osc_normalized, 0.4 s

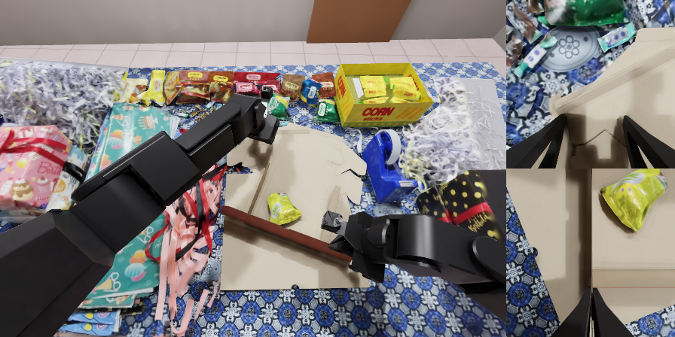R 312 -143 79, 15 41 -90, 93 -36 -1, 2. L 639 -6 26, 27 -28 -92, -42 -89 15, 60. Base. Camera 220 24 558, 50 0 -87, 0 -100 0

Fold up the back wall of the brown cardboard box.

[0.000, 0.000, 0.000, 0.000, 0.000, 0.000, 1.00, -0.035, -0.027, -0.021, 0.006, 0.013, 0.001, -0.19, 0.000, 0.000, 0.000]
